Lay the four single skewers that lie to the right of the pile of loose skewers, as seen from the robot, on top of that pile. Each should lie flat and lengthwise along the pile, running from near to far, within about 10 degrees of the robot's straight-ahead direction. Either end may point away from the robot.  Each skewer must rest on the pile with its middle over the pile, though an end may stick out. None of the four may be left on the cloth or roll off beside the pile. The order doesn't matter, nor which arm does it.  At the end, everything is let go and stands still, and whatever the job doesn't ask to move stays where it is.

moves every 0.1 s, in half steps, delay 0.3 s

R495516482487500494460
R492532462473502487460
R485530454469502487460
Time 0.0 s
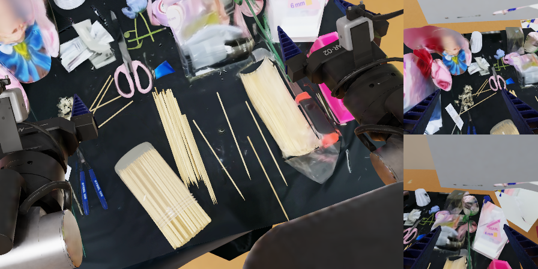C578 R544695347455529585588499547104e608684232 L441695309485558580598497521104e467690205

R482528455470500488460e495506538
R484530456471500486460e500504549
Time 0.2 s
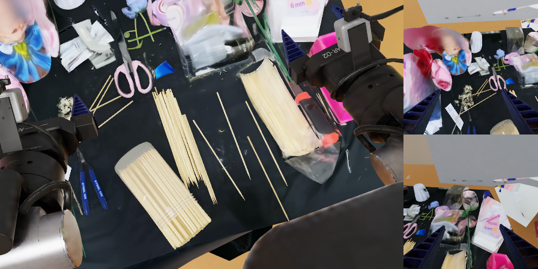C578 R545698344457537582589499546081e607684232 L441695309485558580598497521104e467690205

R484532456470500483468
R484534456470500485484
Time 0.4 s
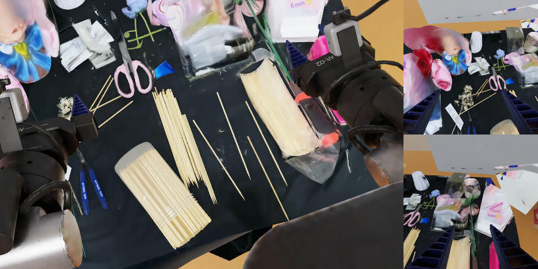C578 R543702339460549578589500546051e605685235 L441695309485558580598497521104e467690205

R484534456469500487495
R484538456469500487500e483500561
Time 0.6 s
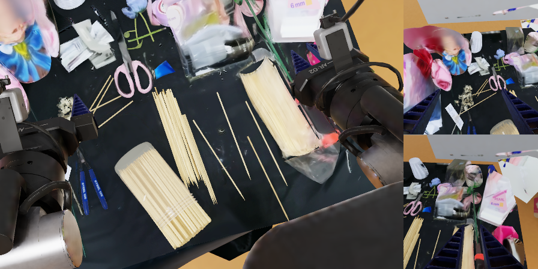C578 R543706335464559572589500545022e605686239 L441695309485558580598497521104e467690205

R483538458469500487500e485496566
R489542459469500482500
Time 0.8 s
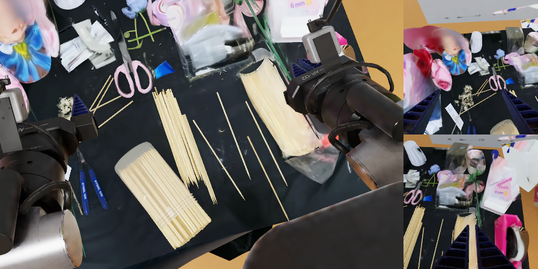C578 R541710330468569564589500545012e602687244 L441695309485558580598497521104e467690205

R489542459468502484500
R487542458468500484500e475492555
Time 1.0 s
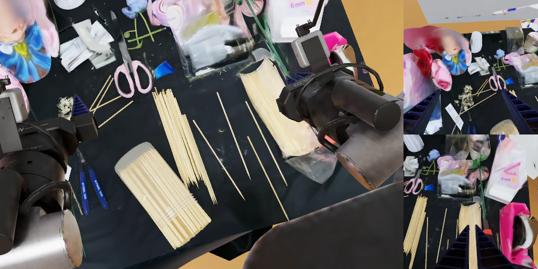C578 R540714325471578556590501544012e599687250 L441695309485558580598497521104e467690205

R488544461468500484500e512470589
R493544465469500482500
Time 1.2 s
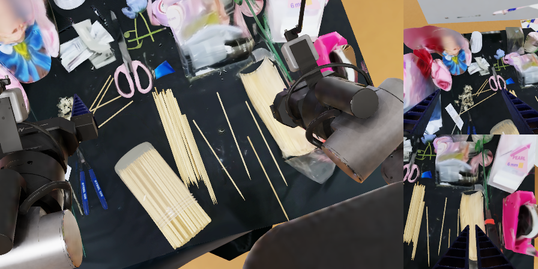C578 R539719321477585546590501544012e597687255 L441695309485558580598497521104e467690205

R496546467470500480500
R496548467469500482500
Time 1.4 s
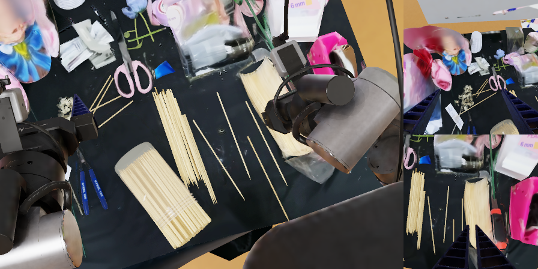C578 R538723316481592535590502543012e595686262 L441695309485558580598497521104e467690205

R496550467469500482500
R497546474476502486500e479482537
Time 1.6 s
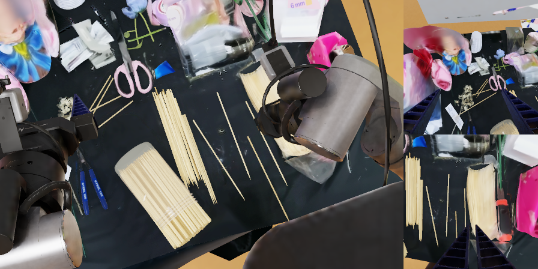C578 R537728312487596524590502543012e596682271 L441695309485558580598497521104e467690205

R496540480483502489500e487484527
R500534487488500492500
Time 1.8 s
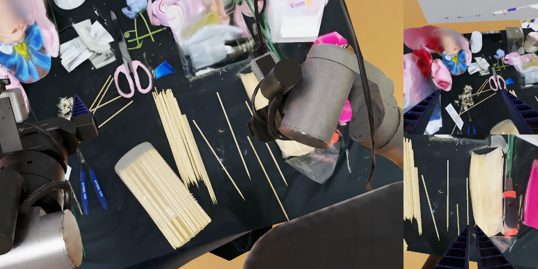C578 R536733308492599513590501543012e595679277 L441695309485558580598497521104e467690205

R500522491491500496500
R497518492e505486518
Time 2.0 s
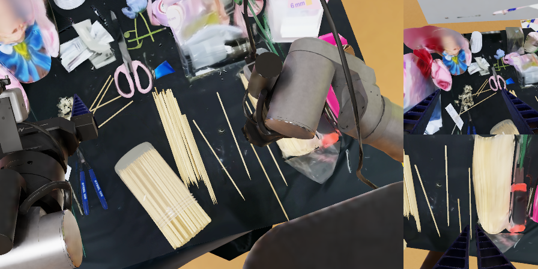C578 R535737305497600505591501542012e592677280 L441695309485558580598497521104e467690205

R497518496e511480523
R504518500
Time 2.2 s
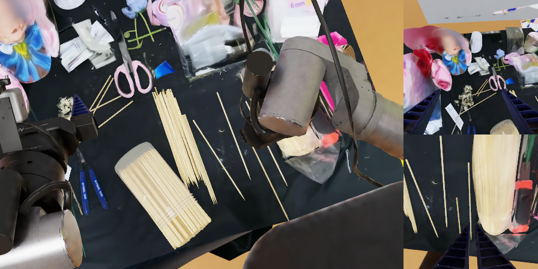C578 R536740304499600501591500542012e592676282 L441695309485558580598497521104e467690205

R501516498
R501516498
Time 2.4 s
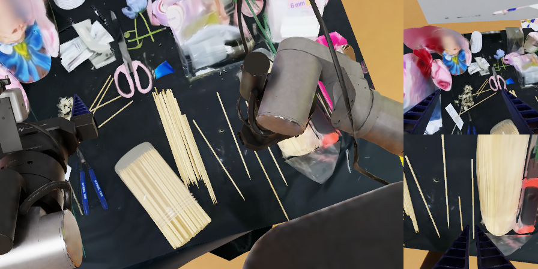C578 R535742303499600499591501542012e592676283 L441695309485558580598497521104e467690205

R500516496e507484517
R501516494e509480522
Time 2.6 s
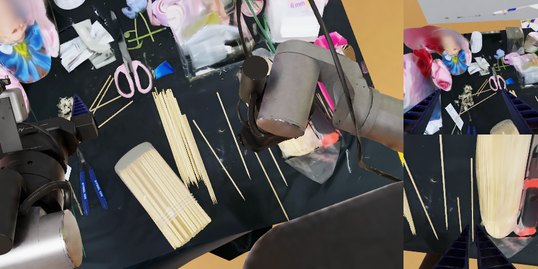C578 R535743303499600500591501542012e593675284 L441695309485558580598497521104e467690205

R505508503
hold
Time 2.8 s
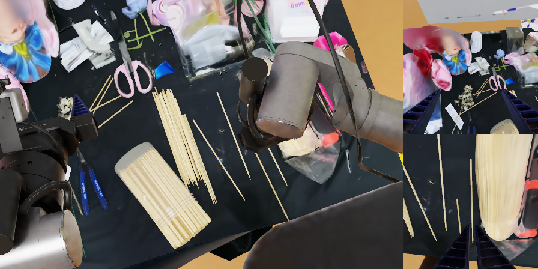C578 R535745302499600499591501541012e593674284 L441695309485558580598497521104e467690205

hold
hold
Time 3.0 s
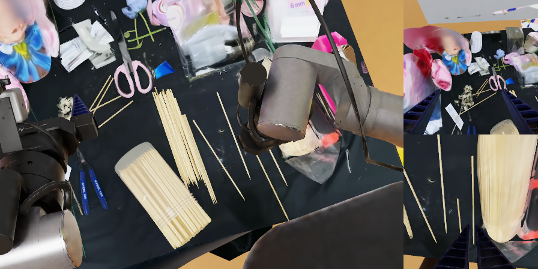C578 R535746302499600499591501542012e594672286 L441695309485558580598497521104e467690205

R501506503
R501512503
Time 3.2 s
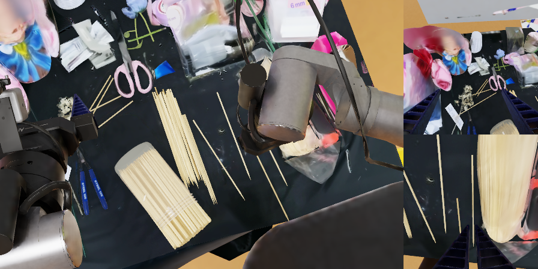C578 R535746302499600499591501542012e594672286 L441695309485558580598497521104e467690205

R501516503
R500510500e501490512
R499510497e503488513
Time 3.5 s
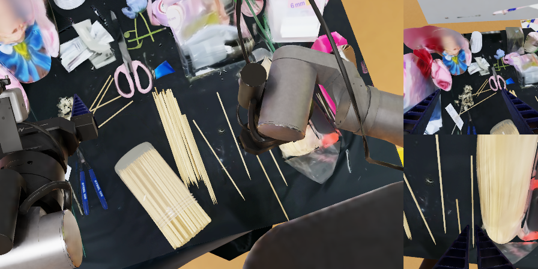C578 R535747302499600500591501541012e594672286 L441695309485558580598497521104e467690205

R503512504
R502516501501502498500
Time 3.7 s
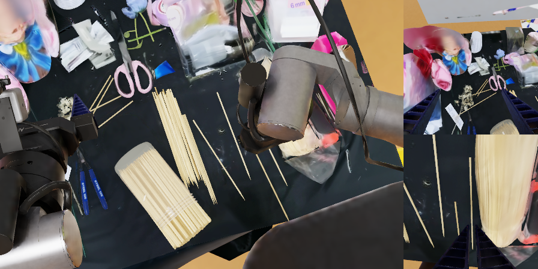C578 R535748303499600499591501541012e594672287 L441695309485558580598497521104e467690205

R502510501
R500508496
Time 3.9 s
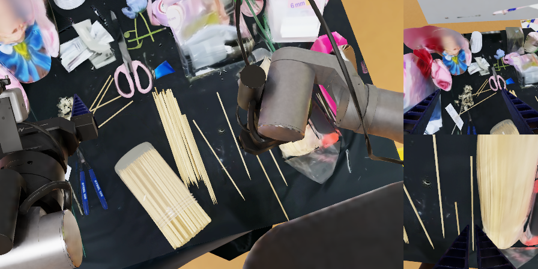C578 R535749303499600500591501542012e594671288 L441695309485558580598497521104e467690205

R499508497e501492507
R500508496e501492507
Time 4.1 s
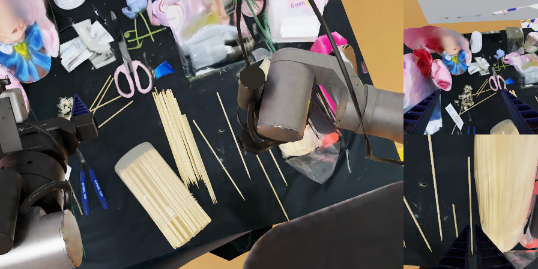C578 R536751303500600500591500541012e594671288 L441695309485558580598497521104e467690205

R501506503
R500508500
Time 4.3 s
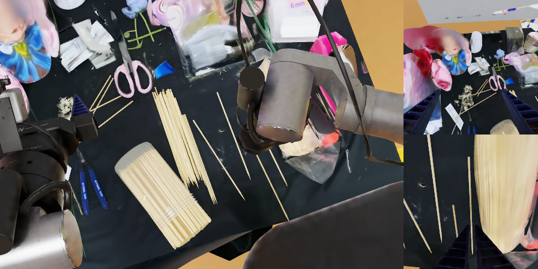C578 R535751303500600500591500541012e594671288 L441695309485558580598497521104e467690205

R500508500
R498506499
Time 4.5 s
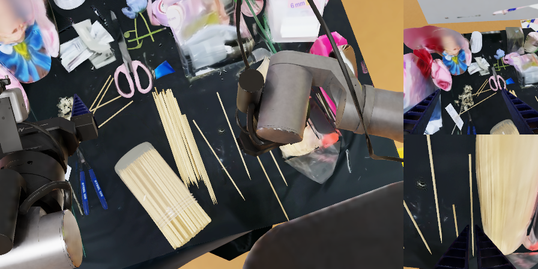C578 R535752303500600500591500541012e594670289 L441695309485558580598497521104e467690205

R499508497
R501508498
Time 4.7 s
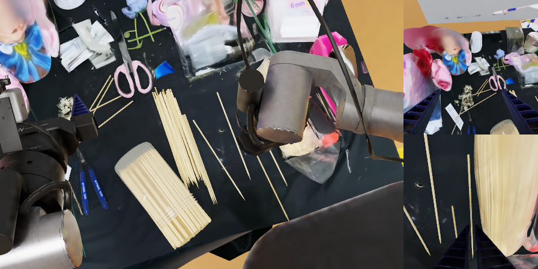C578 R536753303500600500591500540012e594670289 L441695309485558580598497521104e467690205

R501508498
R500500500
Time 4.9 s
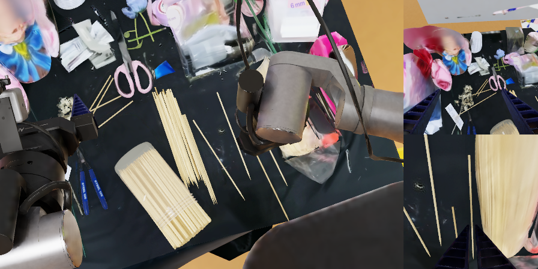C578 R535753303500600500591500541012e593670289 L441695309485558580598497521104e467690205

hold
R500498500
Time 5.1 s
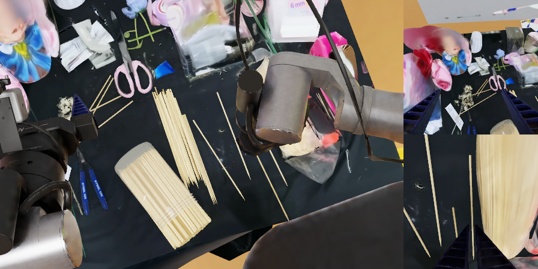C578 R535753303500600500591500541012e593671288 L441695309485558580598497521104e467690205

hold
R500500500500500500489
R500500500500500500489
hold
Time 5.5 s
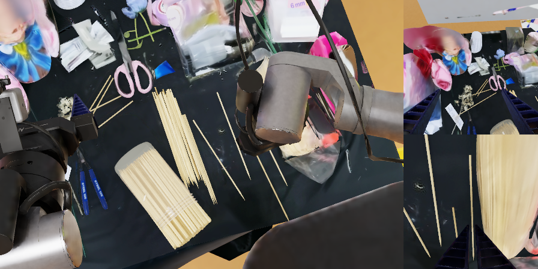C578 R535753303500600500591500541012e593671288 L441695309485558580598497521104e467690205

hold
hold
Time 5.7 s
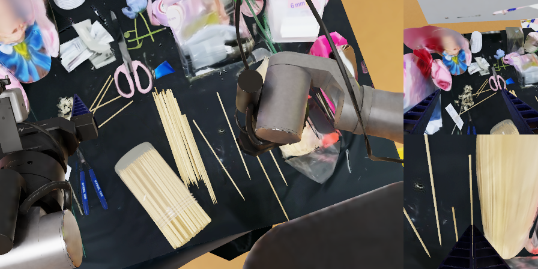C578 R535753303500600500591500541002e593671288 L441695309485558580598497521104e467690205

hold
R496488500
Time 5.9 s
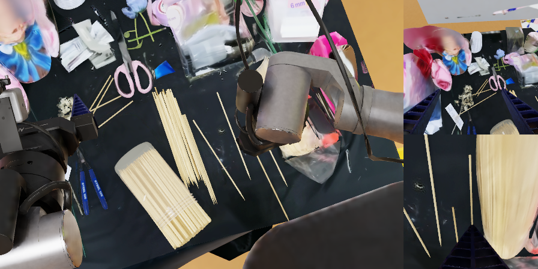C578 R535753303500600500591500541001e593671289 L441695309485558580598497521104e467690205

R494478499
R475462501
R462454504
R468470502
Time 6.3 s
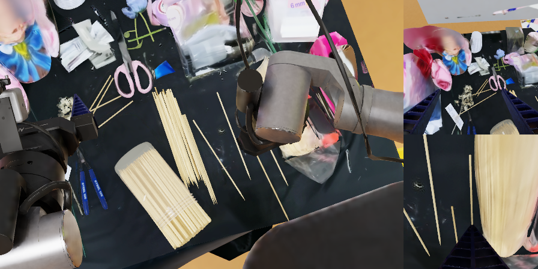C578 R535752303501600500591499541001e593670289 L441695309485558580598497521104e467690205

R487490500e495490511
Re503492508
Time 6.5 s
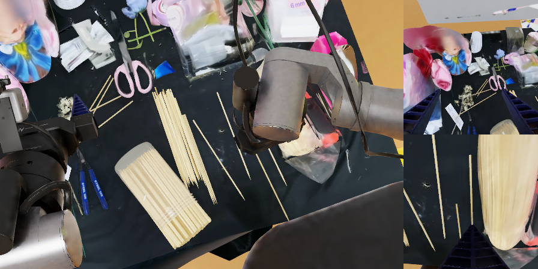C578 R533748303501600500591499540001e592670290 L441695309485558580598497521104e467690205

hold
hold
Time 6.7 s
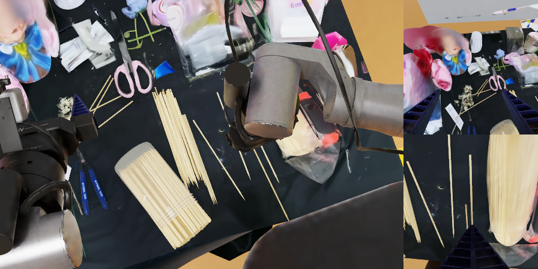C578 R530746303500600500591500541002e590669291 L441695309485558580598497521104e467690205

hold
R478496500499502502500
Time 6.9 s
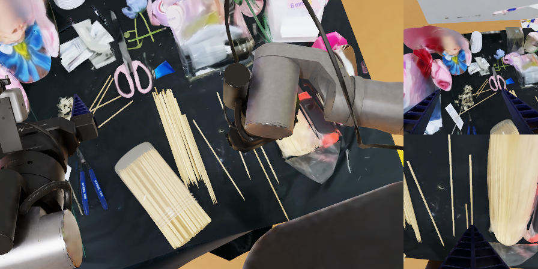C578 R530746303500600500591500541002e590668292 L441695309485558580598497521104e467690205

R456494498498502504500
R435496497499502506500
R428498497498504508500
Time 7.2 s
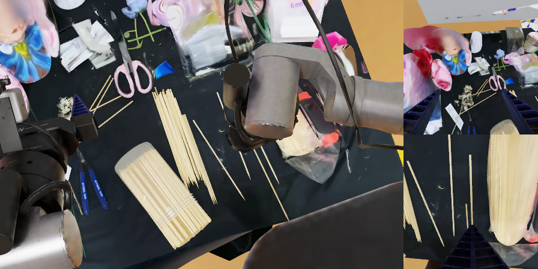C578 R530746303500600500591500540002e589668292 L441695309485558580598497521104e467690205

R438498498497504505500
R440500499498506504500e452490507
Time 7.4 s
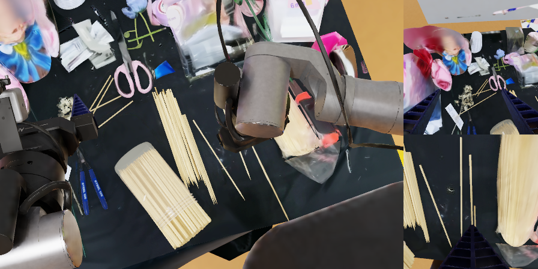C578 R524745303498600499592502540002e585668292 L441695309485558580598497521104e467690205

R431504499497506505500e445488504
R434504498497502505500
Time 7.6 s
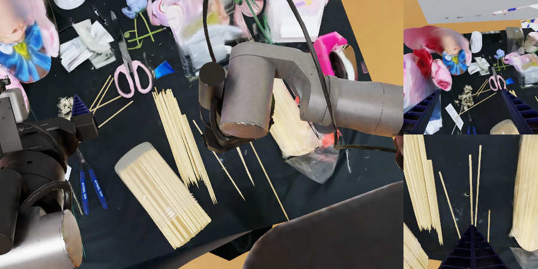C578 R517745302496600499592504539002e580668292 L441695309485558580598497521104e467690205

R445508497498502504500
R452508498498504504500
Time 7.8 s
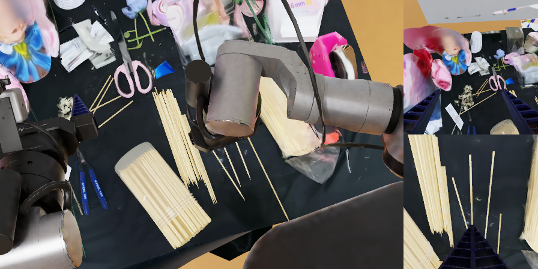C578 R511745302494600498593506537002e575668292 L441695309485558580598497521104e467690205

R460506500
R468504502499502502500
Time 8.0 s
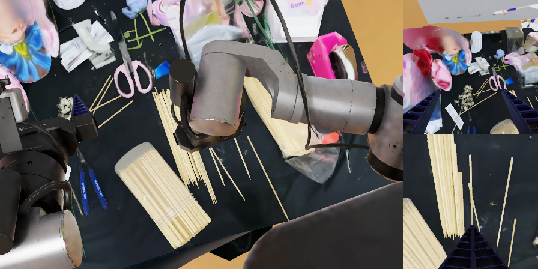C578 R504746302492600497593508536002e570667292 L441695309485558580598497521104e467690205

R479502501
R484506501
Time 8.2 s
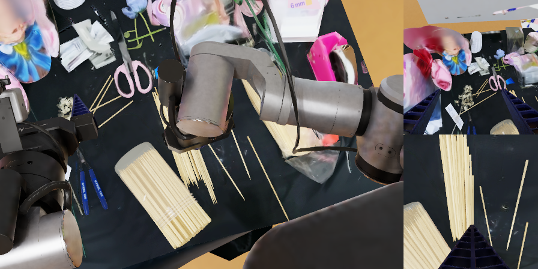C578 R500747301491600497593510535002e566667291 L441695309485558580598497521104e467690205

R484508501e486486506
R485508499e485484508
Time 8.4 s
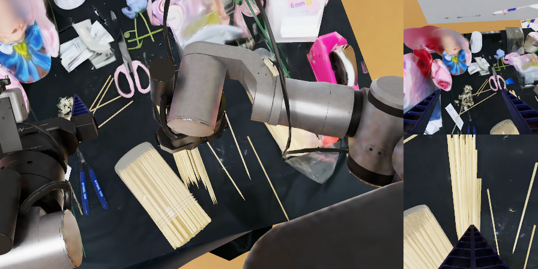C578 R497747301490599496593510534002e563666291 L441695309485558580598497521104e467690205

R491510504
R490510502
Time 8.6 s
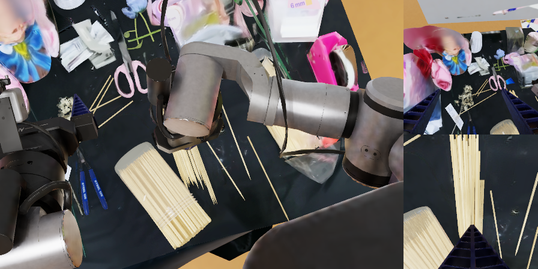C578 R495747301490599496593511534002e561666291 L441695309485558580598497521104e467690205

R487508498
R491506500
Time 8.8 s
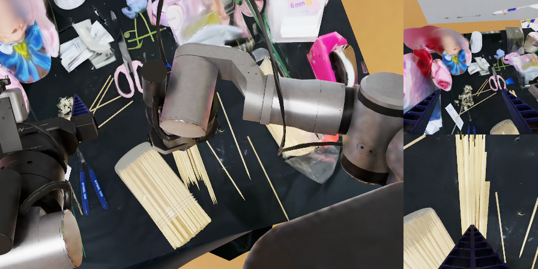C578 R494748301490599496593511534002e560664291 L441695309485558580598497521104e467690205

R496504500
hold
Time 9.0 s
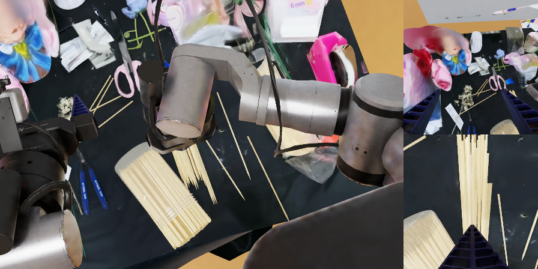C578 R493749301490599496593511534002e558664291 L441695309485558580598497521104e467690205

Re501492507
Re501492507
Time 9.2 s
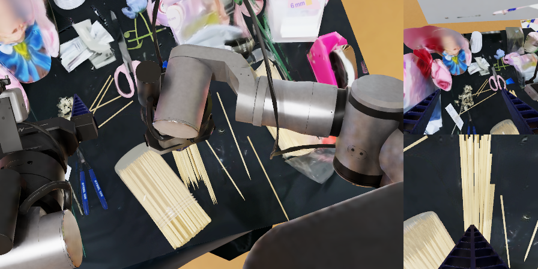C578 R492750301490599496593511534002e557664290 L441695309485558580598497521104e467690205

R502500505
hold
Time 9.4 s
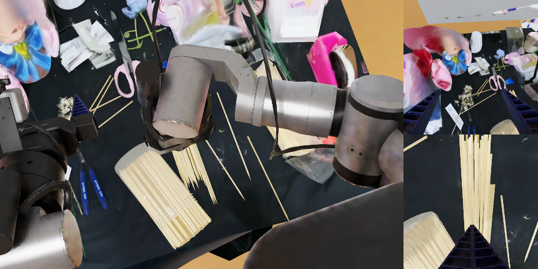C578 R492750301490599496593511534002e557663291 L441695309485558580598497521104e467690205

hold
hold
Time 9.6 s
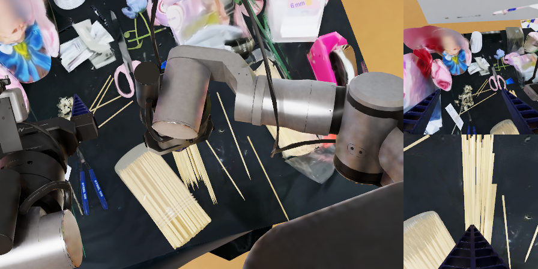C578 R492750301490599496593510535002e557663291 L441695309485558580598497521104e467690205

hold
hold
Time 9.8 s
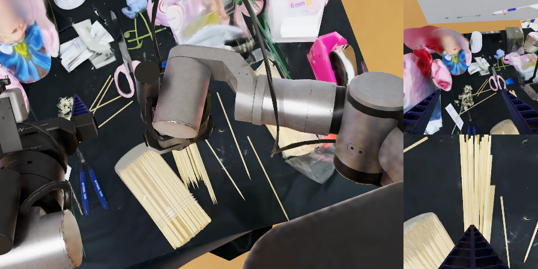C578 R492750302490599497593510534002e557663291 L441695309485558580598497521104e467690205

hold
hold
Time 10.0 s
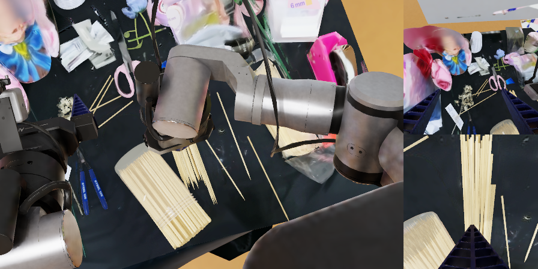C578 R492750301490599496593510534002e557663291 L441695309485558580598497521104e467690205

R502500501500500500514
R502500501500500500510
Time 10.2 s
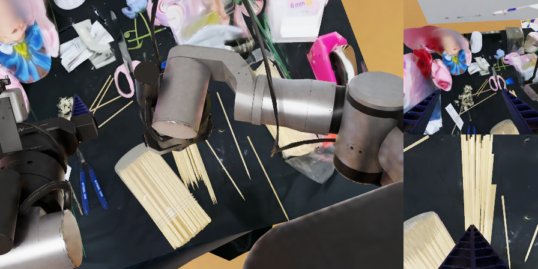C578 R491750301490599496593511534002e557663291 L441695309485558580598497521104e467690205

R500500500500500500506
hold
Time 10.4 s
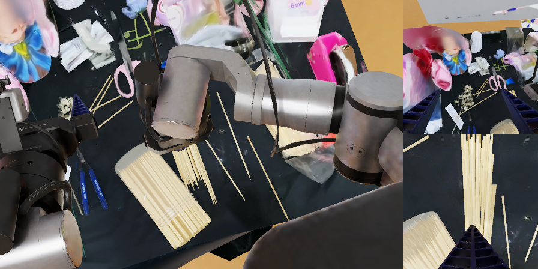C578 R491750301490599496593510534003e557663291 L441695309485558580598497521104e467690205

hold
hold
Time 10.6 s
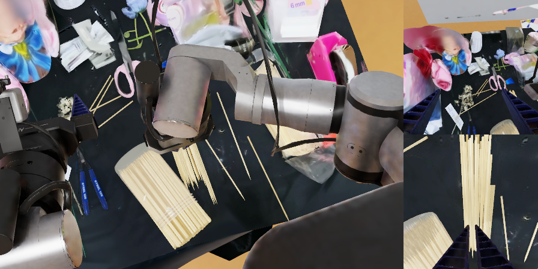C578 R492750302490599496593510534012e557663291 L441695309485558580598497521104e467690205

R507488495
R515478492
R541480485502494496536
R561482477503492495536
